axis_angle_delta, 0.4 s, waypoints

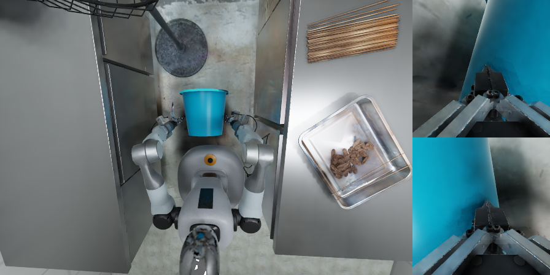R 448 -107 219, 28 41 -87, -31 -82 -49, 0. L 444 197 217, 27 -41 -87, 45 -75 49, 0. Camera 571 -56 1502, -22 7 -97, -1 -100 -7

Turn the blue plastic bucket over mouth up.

right position: -3.3 1.2 -2.2; rotation: 0.17 0.94 0.31 8.1
left position: -3.1 -1.1 -2.2; rotation: -0.14 0.95 -0.28 7.7
